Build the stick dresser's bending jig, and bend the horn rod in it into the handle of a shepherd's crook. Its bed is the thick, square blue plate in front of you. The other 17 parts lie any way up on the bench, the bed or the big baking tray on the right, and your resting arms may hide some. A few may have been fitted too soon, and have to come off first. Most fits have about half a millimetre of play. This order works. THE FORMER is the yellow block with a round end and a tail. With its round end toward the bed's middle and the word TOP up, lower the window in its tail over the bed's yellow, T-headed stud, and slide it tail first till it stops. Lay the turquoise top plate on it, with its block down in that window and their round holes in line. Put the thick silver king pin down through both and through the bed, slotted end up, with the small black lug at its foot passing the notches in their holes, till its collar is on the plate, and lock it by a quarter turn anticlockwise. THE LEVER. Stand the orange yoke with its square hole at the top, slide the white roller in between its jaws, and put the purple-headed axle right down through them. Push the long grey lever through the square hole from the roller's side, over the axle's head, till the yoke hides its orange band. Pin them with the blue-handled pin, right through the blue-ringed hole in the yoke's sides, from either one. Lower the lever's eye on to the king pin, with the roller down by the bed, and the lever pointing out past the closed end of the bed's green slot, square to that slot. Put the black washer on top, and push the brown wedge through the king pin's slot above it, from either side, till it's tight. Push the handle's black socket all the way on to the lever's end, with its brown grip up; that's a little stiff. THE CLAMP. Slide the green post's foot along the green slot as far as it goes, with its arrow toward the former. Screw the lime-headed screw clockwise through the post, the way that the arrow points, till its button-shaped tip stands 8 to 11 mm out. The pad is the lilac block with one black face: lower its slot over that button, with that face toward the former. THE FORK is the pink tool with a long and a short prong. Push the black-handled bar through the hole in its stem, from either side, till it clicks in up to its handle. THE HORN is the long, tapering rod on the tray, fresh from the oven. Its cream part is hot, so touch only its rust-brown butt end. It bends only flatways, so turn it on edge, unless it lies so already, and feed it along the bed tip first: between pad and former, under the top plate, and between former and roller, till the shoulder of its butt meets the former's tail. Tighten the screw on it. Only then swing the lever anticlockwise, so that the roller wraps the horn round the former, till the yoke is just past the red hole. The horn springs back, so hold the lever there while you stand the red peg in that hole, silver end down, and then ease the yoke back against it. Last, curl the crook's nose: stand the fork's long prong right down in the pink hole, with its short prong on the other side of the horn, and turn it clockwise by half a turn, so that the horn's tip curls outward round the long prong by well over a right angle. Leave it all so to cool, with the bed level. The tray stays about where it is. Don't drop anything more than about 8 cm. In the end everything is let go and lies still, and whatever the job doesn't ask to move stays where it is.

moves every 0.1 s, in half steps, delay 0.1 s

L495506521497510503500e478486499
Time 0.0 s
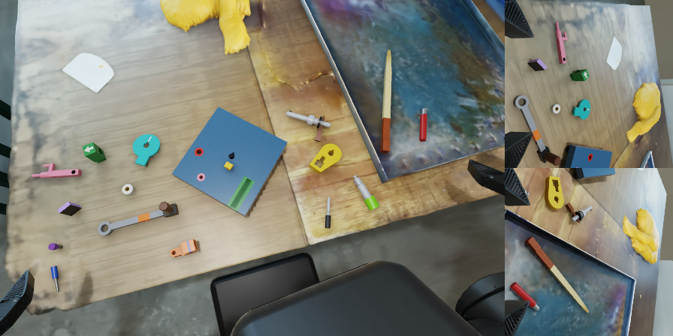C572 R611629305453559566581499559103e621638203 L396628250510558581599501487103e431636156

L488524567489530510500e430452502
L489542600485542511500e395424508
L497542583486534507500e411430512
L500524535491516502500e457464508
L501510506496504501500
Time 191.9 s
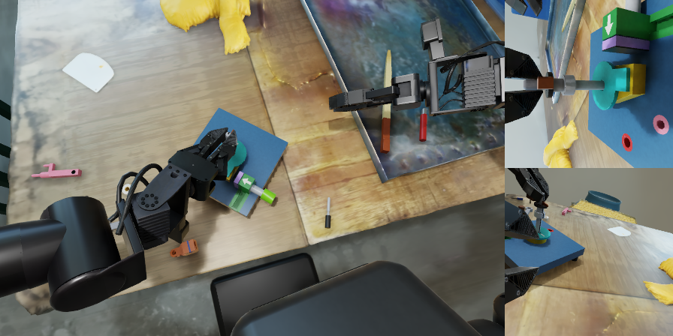C572 R544637332413548509549582531035e640595260 L489636313539549578410501544013e400559225

L500504500
L500506500
L500504500
L500506500
L500506500
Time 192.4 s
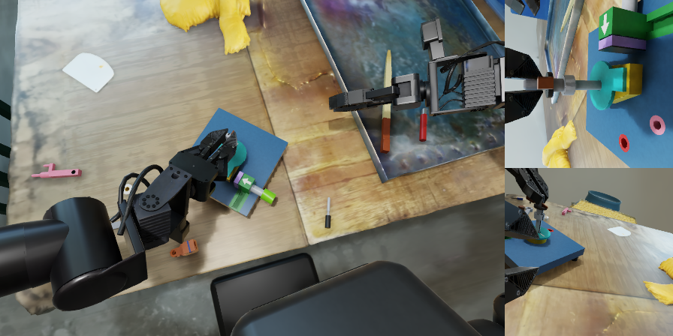C572 R544637332413548509549582531035e640595260 L489637313539549578410501544013e400560226

L500506500
L500506500
L500504500
L500506500
L500506500
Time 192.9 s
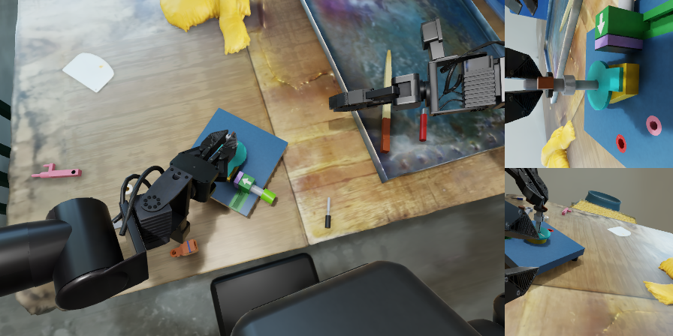C572 R544637332413548509549582531035e640595260 L489638313539549578410501544013e400561227

L500506500
L500504500
L500506502
L500506502
L500506500
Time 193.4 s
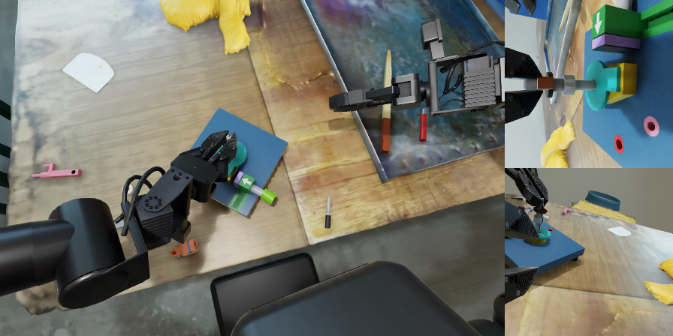C572 R544637332413548509549582531035e640595260 L489639313539549578410501545013e400561227

L500506500
L500506500
L498506500
L500506500
L500506500
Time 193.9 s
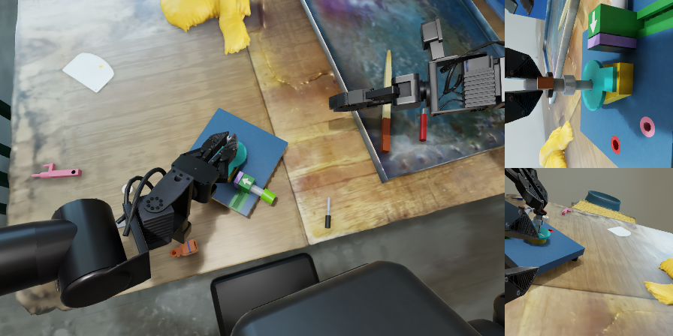C572 R544637332413548509549582531035e640595260 L489641313539549578410501545013e400562228

L500506500
L500506500
L500506500
L500506500
L500504500
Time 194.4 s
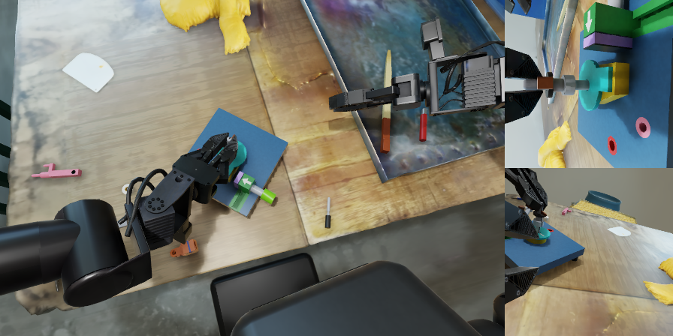C572 R544637332413548509549582531035e640595260 L489642313539549578410501544013e400563228

L500504500
L500506500
L500506500
L500506500
L500506500
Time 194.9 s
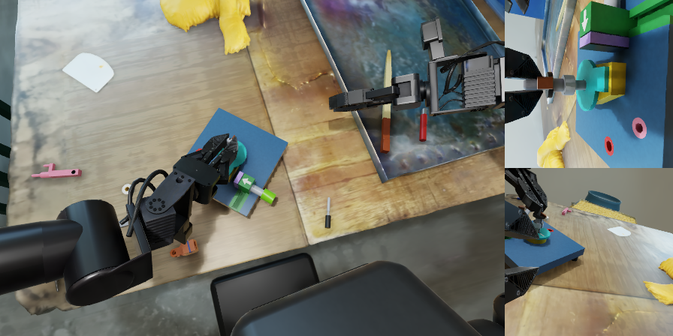C572 R544637332413548509549582531035e640595260 L489643313539549578410501544013e400563229

L500506500
L500506500
L500504500
L500506500
L500506500
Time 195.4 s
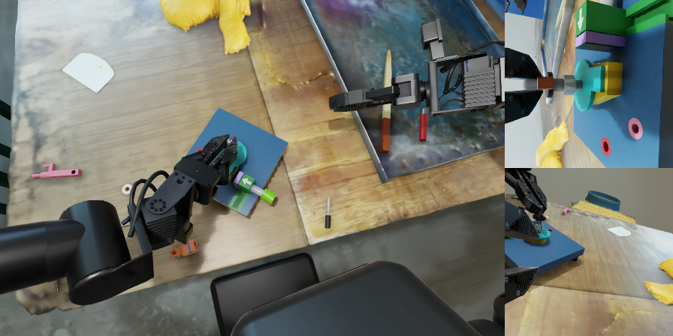C572 R544637332413548509549582531035e640595260 L489644313539549578410501545013e400564230

L500506500
L500504500
L500506500
L500506500
L500506500
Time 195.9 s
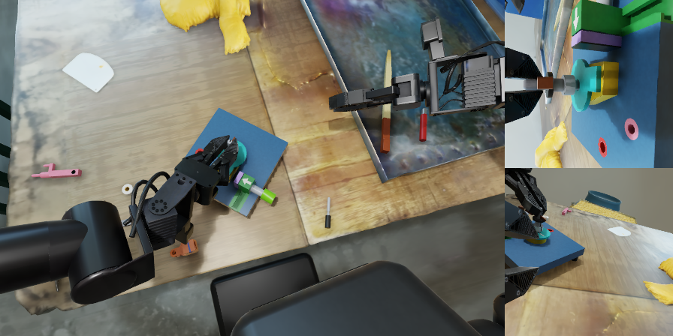C572 R544637332413548509549582531035e640595260 L489646313539549578410501544013e401565230

L500504500
L500506500
L500506500
L500506500
L500504500
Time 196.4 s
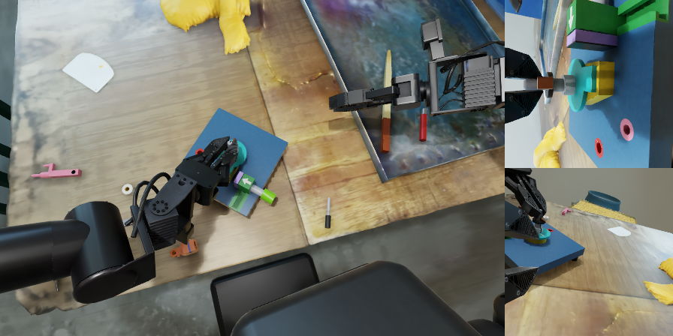C572 R544637332413548509549582531035e640595260 L489647313539549578410501544013e401566231

L500504500
L500506500
L500500500
hold
hold
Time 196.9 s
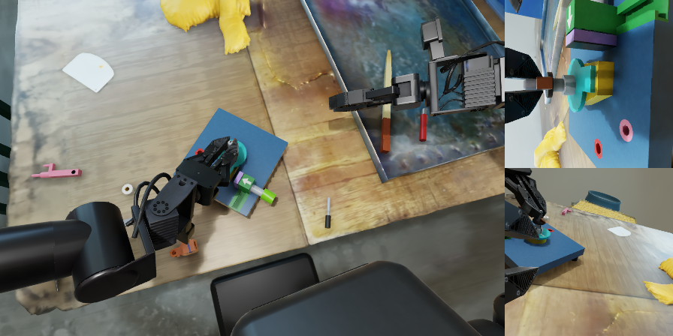C572 R544637332413548510549582531035e640595260 L489647313539549578410500545013e401566231

hold
hold
L500500500500500500522
L500500500500500500522
L500500500500500500519
L500500500500500500508
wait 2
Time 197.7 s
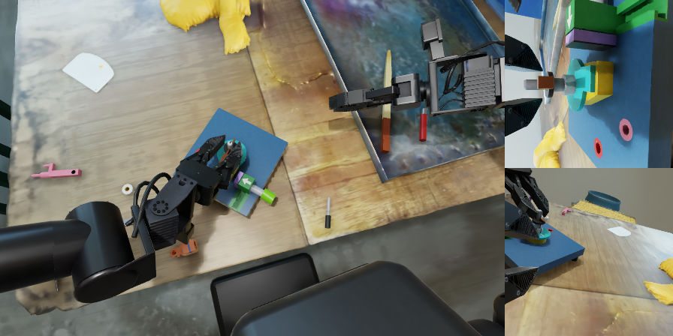C572 R544637332413548510549582531035e640595260 L489647313539549578410500545033e401565231

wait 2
L500492500
L500484500
L502470500
L501460502
L501454502
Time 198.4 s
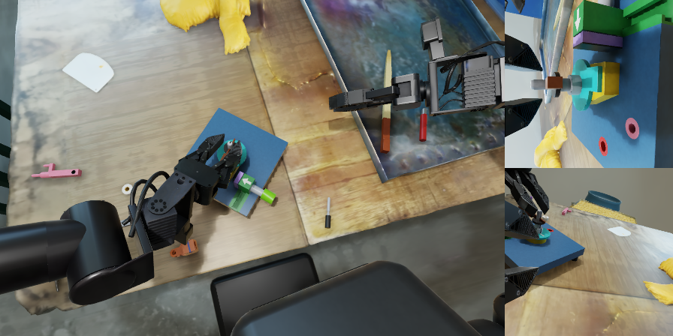C572 R544637332413548510549582531035e640595260 L489643313539550578410501544034e400563229

L501452502
L501470502
L501484502
hold
hold
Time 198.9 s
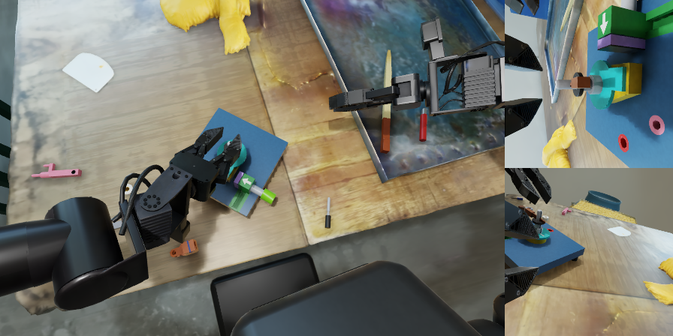C572 R544637332413548510549582531035e640595260 L489637313539549578410500544034e400559226

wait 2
L499490504e499494496
L491462510500498502500e500478482
L489426514500498502500e500460465
L494398509500500502500e503450453
L500398502500502500500e503454451
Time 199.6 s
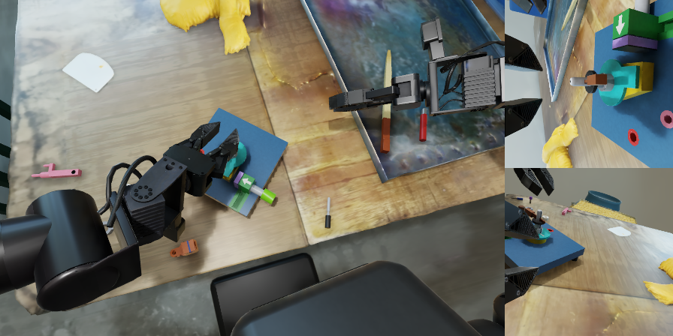C572 R544637332413548510549582531035e640595260 L488628313538553576410502543034e400555222

L504422501e504468466
L501460504e502486484
L500488502
hold
hold
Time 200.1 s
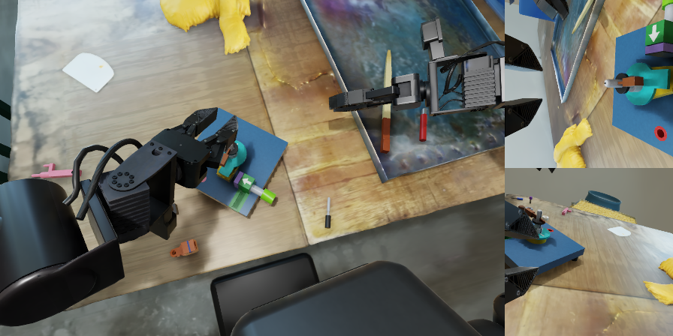C572 R544637332413548510549582531035e640595260 L488618313539552576410501544034e401550217

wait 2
L493504504498498501500e501498504
L472520516492490508500e505498514
L446540529484480515500e512496527
L431558533477474519500e517498543
L419568532470472524500e522500554
L419572522463470526500e528504566
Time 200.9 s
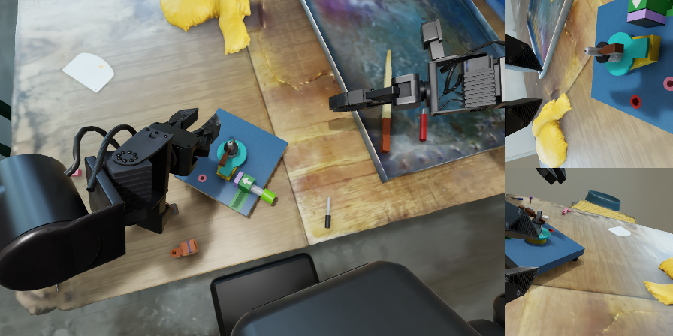C572 R544637332413548510549582531035e640595260 L473629319517568571404494528034e404550224

L430568508459470527500e534510576
L452560493455476524500e539518581
L478550479452484522500e543528582
L505538468451490515500e546536583
L533526463453498509500e549544581
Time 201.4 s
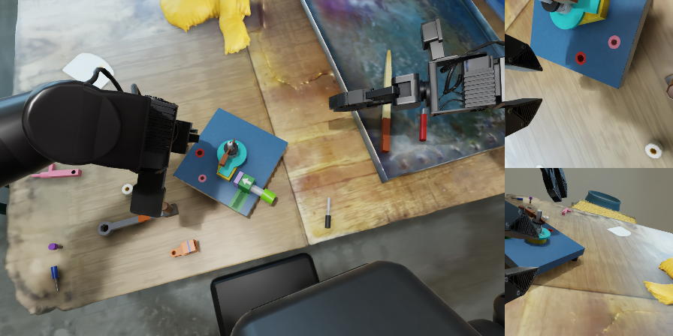C572 R544637332413548510549582531035e640595260 L461642315487592538403480514034e413554242

L550514460454506504500e552550576
L566504464458514496500e554554570
L570498471463518491500e551556561
L571494478468520486500e549554553
L568494483475518484500e544550541
